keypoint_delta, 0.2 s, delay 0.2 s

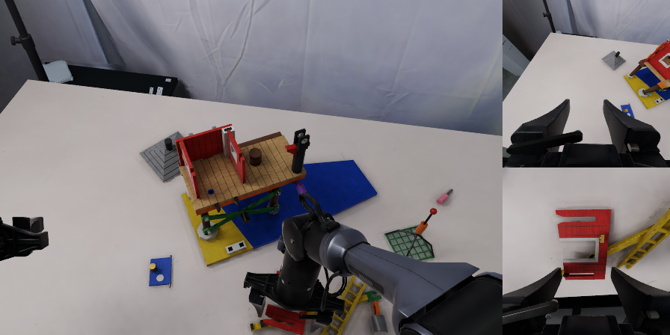R 63 694 208, -8 97 -22, 96 2 -29, 85. L -360 520 290, 0 71 71, 100 0 0, 58. Camera 734, 0 79 61, 100 0 0

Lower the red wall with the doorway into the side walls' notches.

R496512496496500500505500500 L500500500505500500496500500
